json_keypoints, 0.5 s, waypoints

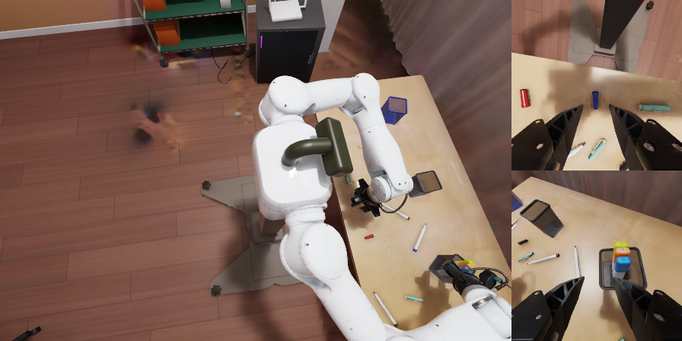R 541 -321 128, 37 43 -83, 60 -79 -14, 44. L 324 -39 51, -1 0 -100, -18 98 0, 44. Camera -130 -199 1060, 4 33 -94, 99 -13 0
{"right": {"points": [497.2, -372.8, 227.0, 522.0, -296.2, 132.4, 560.4, -346.7, 123.3]}, "left": {"points": [325.1, -39.0, 171.1, 318.9, -7.3, 51.2, 330.0, -70.1, 51.0]}}

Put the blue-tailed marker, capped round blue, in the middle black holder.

{"right": {"points": [553.1, -200.4, 170.1, 541.7, -164.3, 51.7, 590.7, -206.8, 51.8]}, "left": {"points": [324.8, -38.9, 171.0, 318.7, -6.7, 51.1, 329.9, -70.3, 50.9]}}
